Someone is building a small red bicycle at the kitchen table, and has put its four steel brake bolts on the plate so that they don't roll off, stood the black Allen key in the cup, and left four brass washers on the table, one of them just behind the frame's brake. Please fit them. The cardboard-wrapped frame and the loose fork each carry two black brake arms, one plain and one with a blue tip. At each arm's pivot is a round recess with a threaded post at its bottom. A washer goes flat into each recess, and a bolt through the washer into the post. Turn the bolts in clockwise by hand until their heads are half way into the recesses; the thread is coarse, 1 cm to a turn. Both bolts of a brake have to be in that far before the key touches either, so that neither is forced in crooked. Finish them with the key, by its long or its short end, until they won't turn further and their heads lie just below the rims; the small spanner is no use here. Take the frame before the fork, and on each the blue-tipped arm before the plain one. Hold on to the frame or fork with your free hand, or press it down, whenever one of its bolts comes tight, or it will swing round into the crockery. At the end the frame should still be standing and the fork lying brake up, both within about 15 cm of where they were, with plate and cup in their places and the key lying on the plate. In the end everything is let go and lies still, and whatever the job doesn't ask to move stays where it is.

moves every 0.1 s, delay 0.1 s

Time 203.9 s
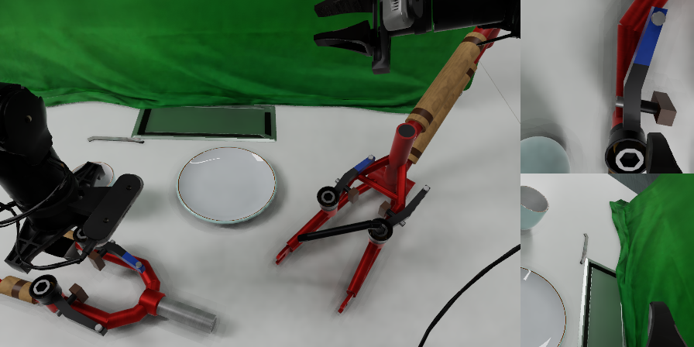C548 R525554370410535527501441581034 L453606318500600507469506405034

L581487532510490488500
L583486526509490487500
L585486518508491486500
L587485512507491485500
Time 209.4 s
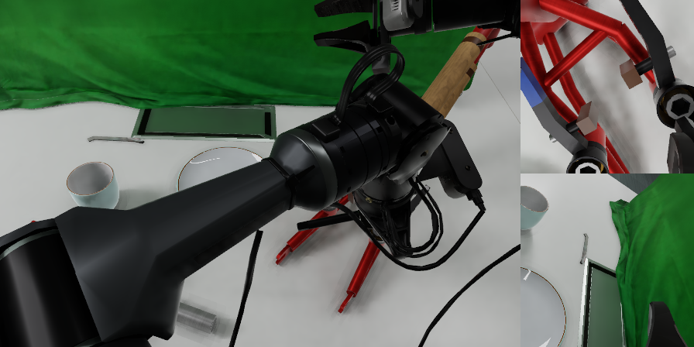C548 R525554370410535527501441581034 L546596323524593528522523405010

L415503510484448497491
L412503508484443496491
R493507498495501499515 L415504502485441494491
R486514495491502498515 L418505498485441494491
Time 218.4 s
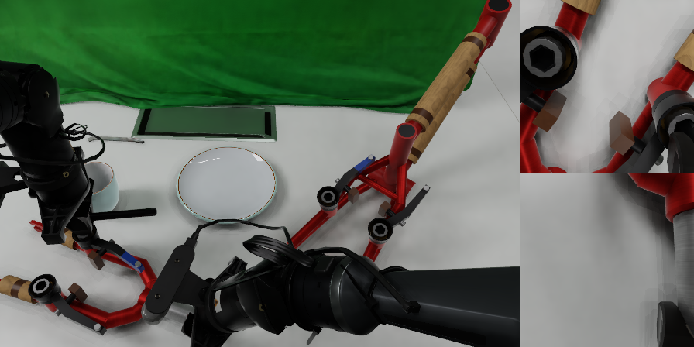C548 R486629300454587516533500594025 L446611326500600499485501599010

R501505499
R501505499
R501505499
R501505499 L500502498500520500491
R501505499 L500502497500540501491
R501505499 L500502497499554501491
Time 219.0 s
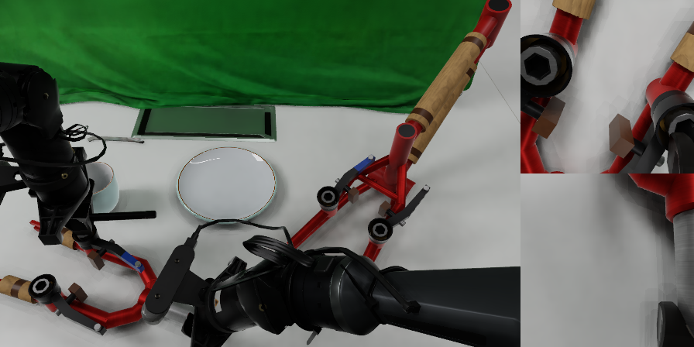C548 R486629300454587516533500594025 L446611326500600500497500600010

R501505499 L499502497499559501491
R501505499 L499502497499561501491
R501505499 L498502497500561501491
R501505499 L498502497500561501491
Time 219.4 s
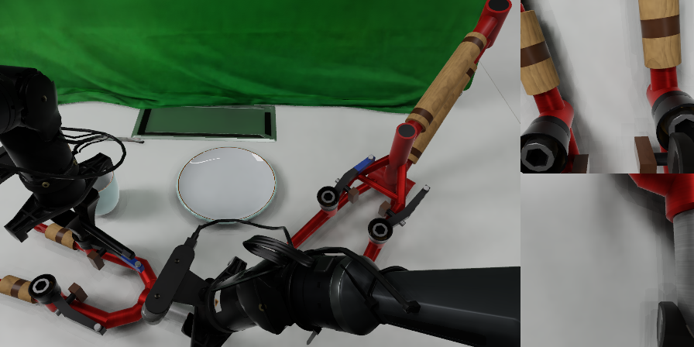C548 R486629300454587516533500594025 L445611325500600500559500581010

R501505499 L497502497500560501491
R501505499 L497502497499553501491
R501505499 L497502498499546501491
R501505499 L497502498499541501491
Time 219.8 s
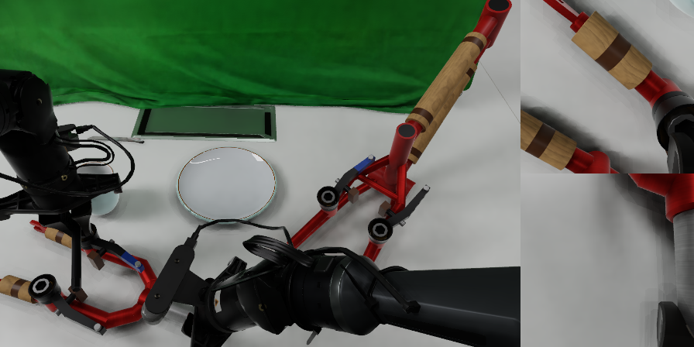C548 R486629300454587516533500594025 L445612325500600500596500528010

R501506499 L497502498499539501491
R501505499 L497502498499538501491
R501505499 L497502498499538501491
R501506499 L497501499499538501491
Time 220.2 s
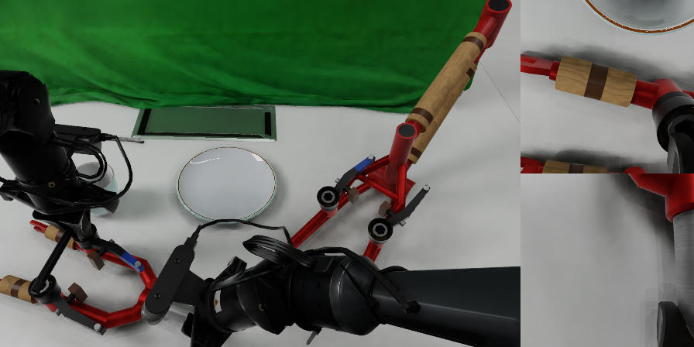C548 R486629300454587516533500594025 L445612325500600500599500483010

R501505499 L497501499499538501491
R501505499 L497502499499539501491
R501505499 L497502499499539501491
R501506499 L497502500499538501491
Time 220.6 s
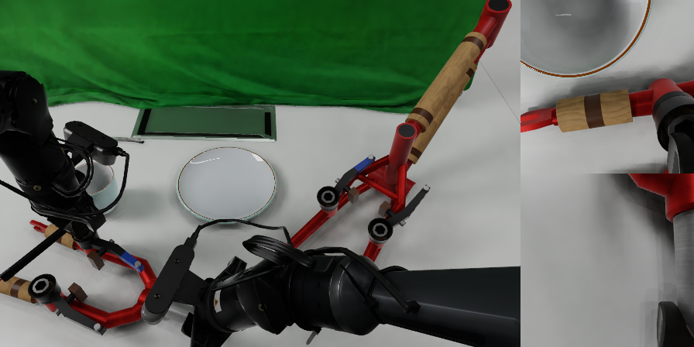C548 R485629300454587516533500594025 L444612325500600500582500443010

R501505499 L497502500499539501491
R502505499 L500500500500500500491
R502505499 L500500500500500500491
R502505499
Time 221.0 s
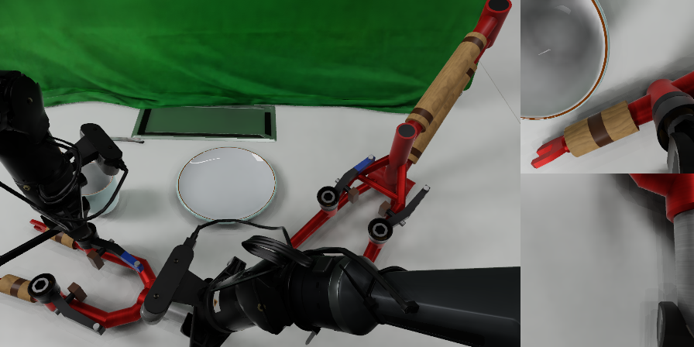C548 R485629300454587516533500594025 L444612326501600501567500426010

R502505499
R502505499
R502505499
R502505499 L500500499500490500491
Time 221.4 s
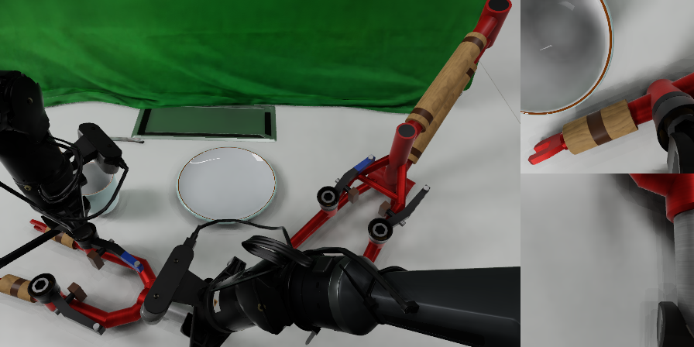C548 R485629300454587516533500594025 L444612325501600501568500427010

R502505499 L501500499500477500491
R502505499 L501499499500479500491
R502505499 L500497499500486500491
R502505499 L499492499500494500491
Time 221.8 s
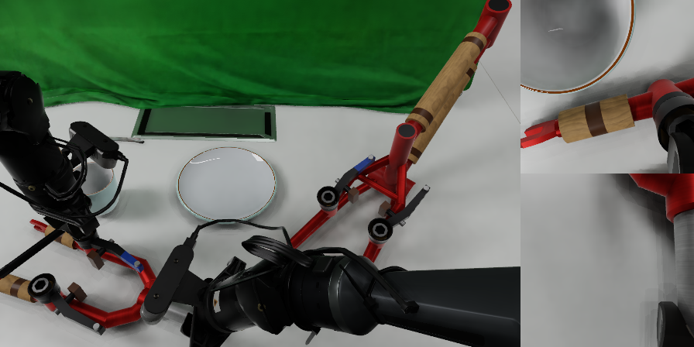C548 R485629300454587516533500594025 L444612325501600501579500439010

R502505499 L499488499500497500491
R502505499 L499482500502497500491
R502505499 L500476501503497500491
R502505499 L500475501503496500491
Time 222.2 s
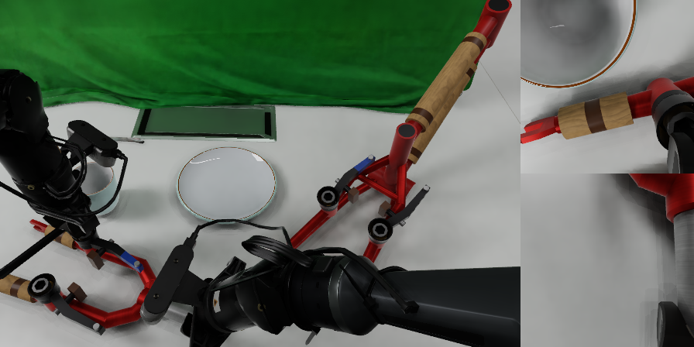C548 R485629300454587516533500594025 L444611325501600501580500439010

R502505499 L500478500503495500491
R502505499 L500483496502483499491
R502505499 L500486493501471498491
R502505499 L500488488500455497491
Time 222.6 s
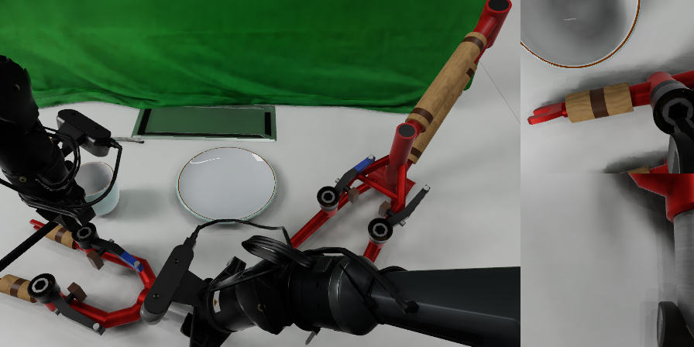C548 R485629300454587516533500594025 L443606325500600504585502447010

R502505499 L499491482499445497491
R502505499 L499493480498439496491
R502505499 L499493480498437496491
R502505499 L499493480498436497491
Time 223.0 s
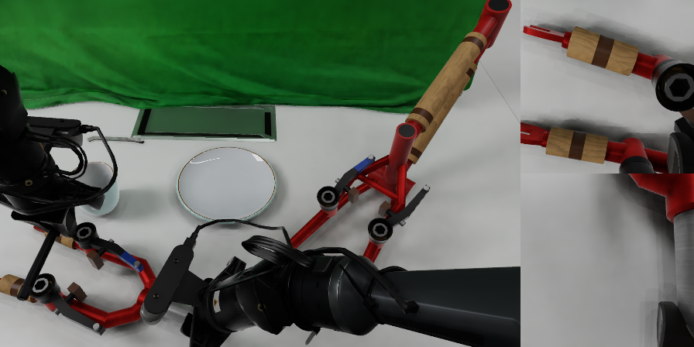C548 R485629300454587516533500594025 L443605320501600503600499502010

R502505499 L498493480499436497491
R502505499 L498494480499436497491
R502505499 L498495480499436497491
R502505499 L498495481499436497491
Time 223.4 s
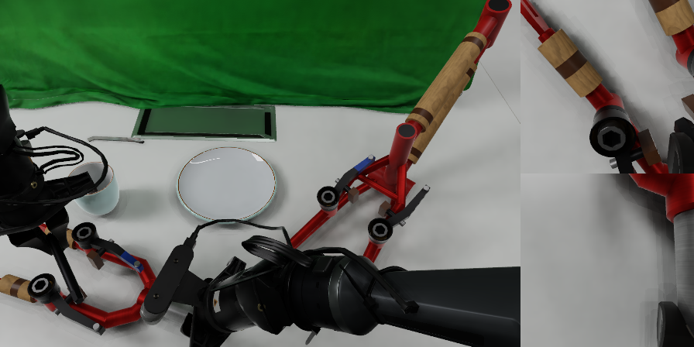C548 R485629300454587516533500594025 L443604314501600503575498566010

R502505499 L498495481499436498491
R502505499 L498496482499440499491
R502505499 L498498483498445499491
R502505499 L499499487498460499491
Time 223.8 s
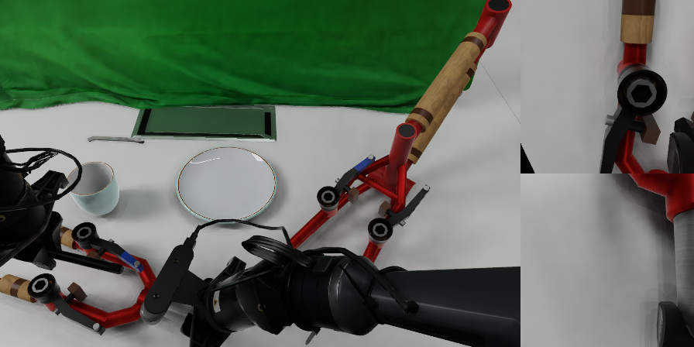C548 R485629300454587516533500594025 L442604309500600502517498598010

R502505499 L499500491498473500491
R502505499 L500499495498486500491
R502505499 L500497497499493500491
R502505499 L500496497499496500491
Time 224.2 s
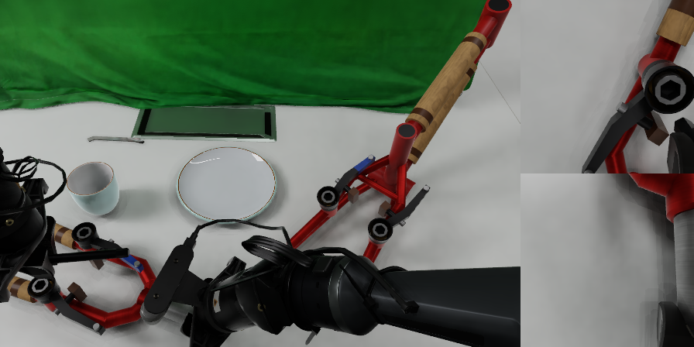C548 R485629300454587516533500594025 L442605307500600501490499600010

R502505499 L500497497499497500491
R502505499 L500497497499497500491
R502505499 L500496497499497500491
R502505499 L500497498
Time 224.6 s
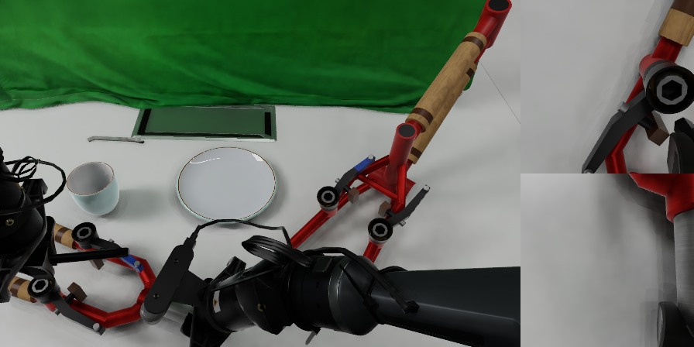C548 R485629300454587516533500594025 L442605306500600500489500599010

R502505499 L500497499
R502505499 L500497501
R502505499 L500497502
R502505499 L500498502
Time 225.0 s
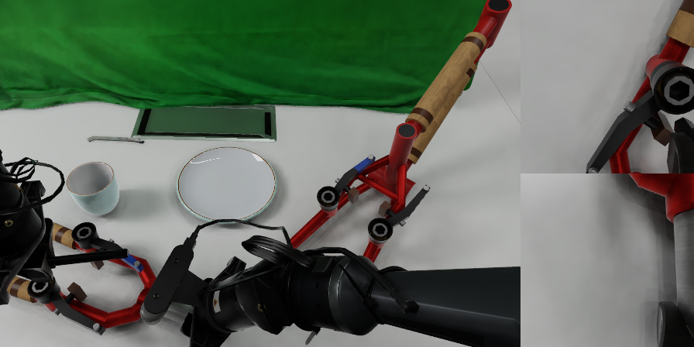C548 R485629300454587516533500594025 L442605305500600499487501599010

R502505499 L500498502
R502505499
R502505499
R502505499
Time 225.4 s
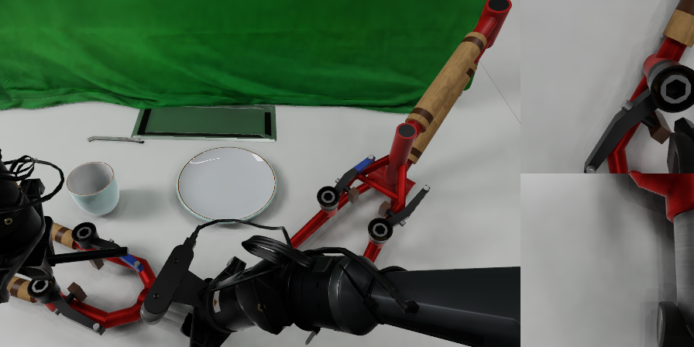C548 R485629300454587516533500594025 L442605306500600500487500599010

R502505499
R502505499
R502505499 L497502500
R502505499 L495504500500499500491
R502505499 L492508500500498500491
R502505499 L489512501500498500491
R502505499 L491514501
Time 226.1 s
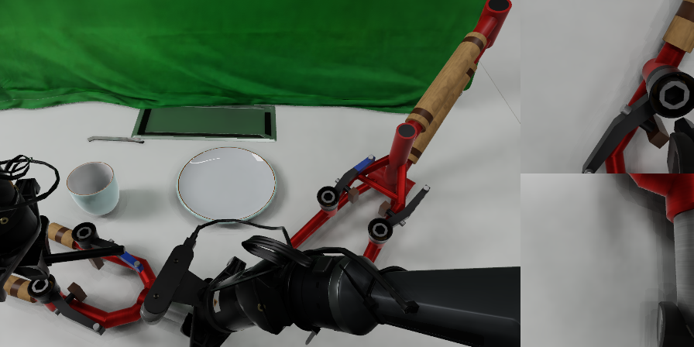C548 R485629300454587516533500594025 L440605306500600500485500599010

R502505499 L494513501500499500491
R502505499 L497511500
R502505499 L498509500
R502505499 L499507500
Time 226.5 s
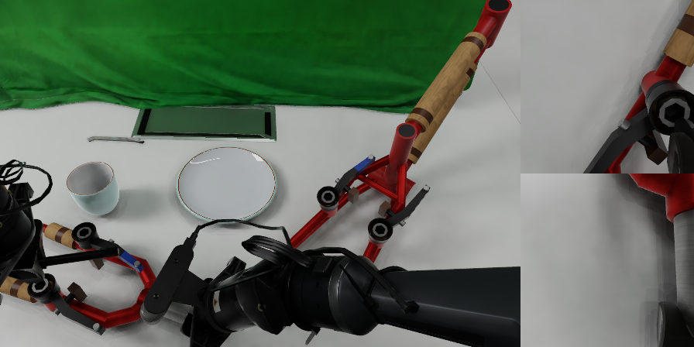C548 R485629300454587516533500594025 L438607306500600500483500599010

R502505499 L499507500
R502505499 L500507500
R502505499 L500507500
R502505499 L500505500
R502505499 L500503500
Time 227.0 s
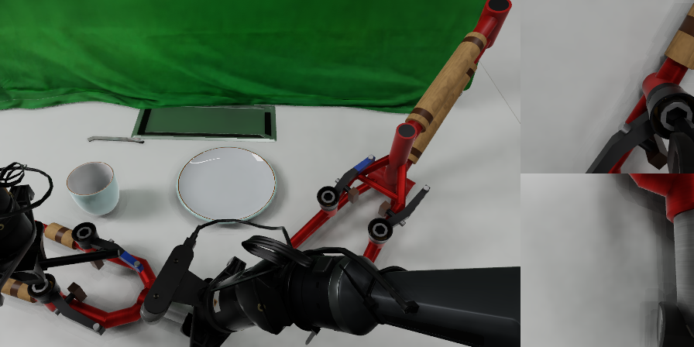C548 R485629300454587516533500594025 L438608306500600500483500599010

R502505499
R502505499
R502505499
R502505499
R502505499 L500503500499500500491
R502505499 L500505499498500500491
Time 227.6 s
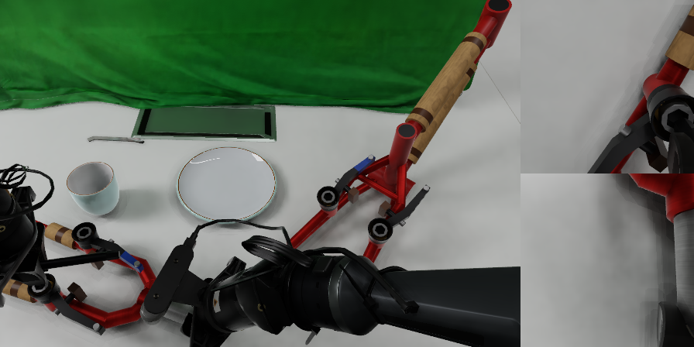C548 R485629300454587516533500594025 L438608306500600500483500599010

R502505499 L500506499497500500491
R502505499 L500506499
R502505499 L500504499
R502505499
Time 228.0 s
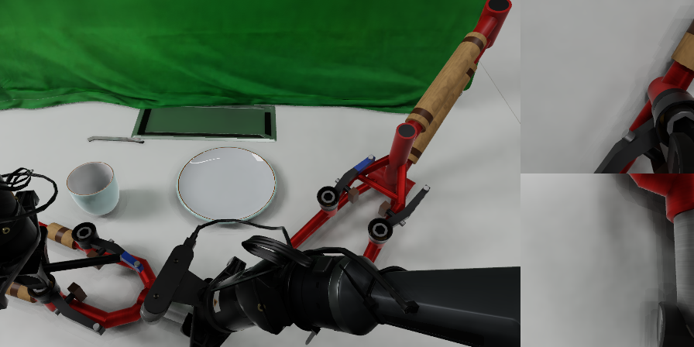C548 R485629300454587516533500594025 L438610305500600497483503599010

R502505499 L500503500
R502505499 L500506500
R502505499 L500505500
R502505499 L500503499
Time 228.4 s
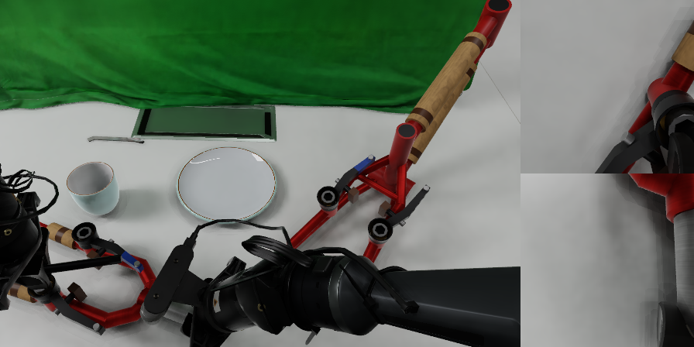C548 R485629300454587516533500594025 L438611306500600497483503599010

R502505499 L500503499
R502505499 L500503499
R502505499 L500503499
R502505499 L500503499
R502505499 L500503499
R502505499 L500503499
R502505499 L500503498499520500491
R502505499 L500504497499539500491
R502505499 L499504497499553500491
R502505499 L499504496499557499491
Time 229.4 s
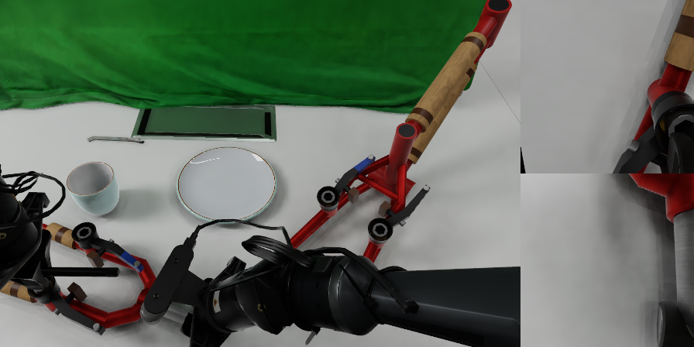C548 R485629300454587516533500594025 L438611305500600497509503600010

R502505499 L499504496499559499491
R502505499 L498504496499559499491
R502505499 L498504496499559499491
R502505499 L498503496499559499491
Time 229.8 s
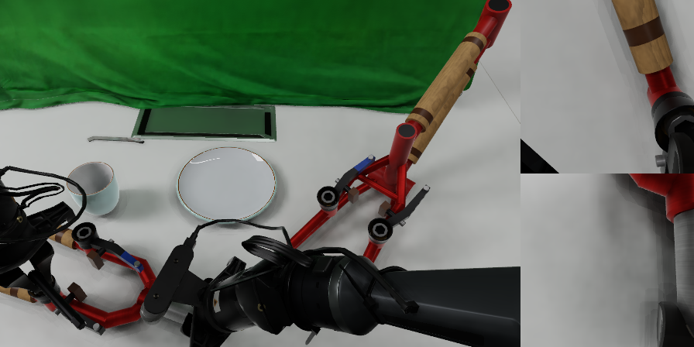C548 R485629300454587516533500594025 L438611305500600497569503573010

R502505499 L497504496499559499491
R502505499 L497504497499559499491
R502505499 L497503497499551499491
R502505499 L497503497499544500491
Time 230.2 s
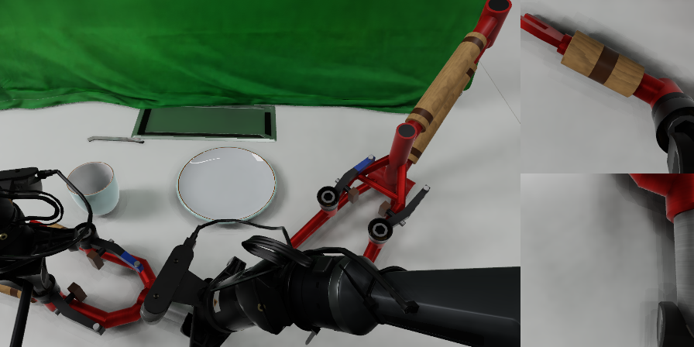C548 R485629300454587516533500594025 L437612305500600497599501514010

R502505499 L497503497499538500491
R502505499 L497503497499536500491
R502505499 L497503498499536499491
R502505499 L496503498499536499491
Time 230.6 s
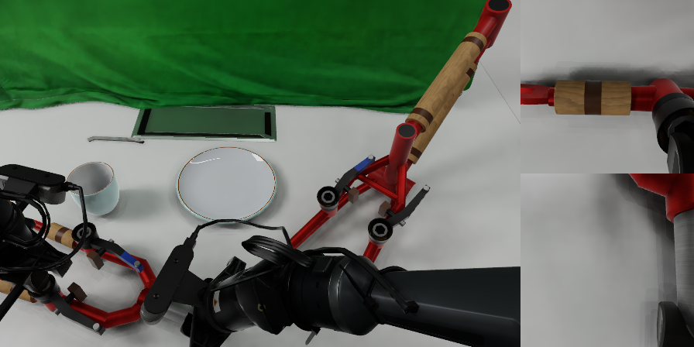C548 R485629300454587516533500594025 L437612305500600497595499470010

R502505499 L496503498499536500491
R502505499 L497503498499536500491
R502505499 L497503499499536500491
R502505499 L497503499499537500491
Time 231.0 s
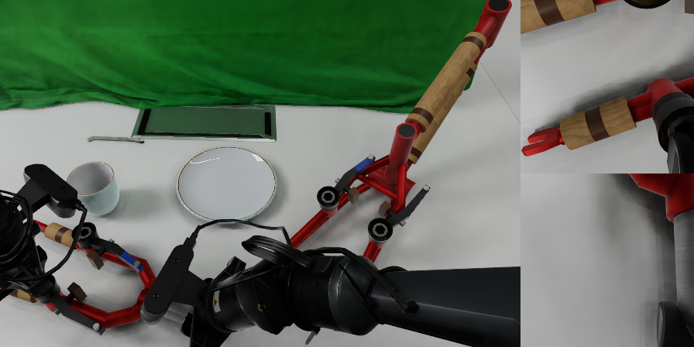C548 R485629300454587516533500594025 L437612305500600497576498435010

R502505499 L500500500500500500491
R503505499 L500500500500500500491
R503505499
R503505499
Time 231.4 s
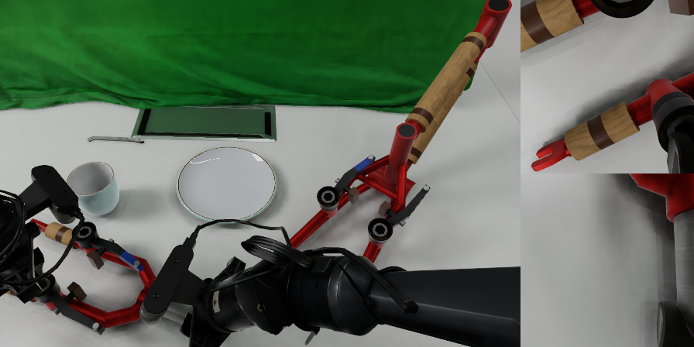C548 R485629300454587516534500594025 L436612305501600498570498428010

R503505499
R503505499 L500500499500491500491
R503505499 L500500499500479500491
R503505499 L500499499500480500491
R503505499 L500497499500486501491
R503505499 L500492499500493501491
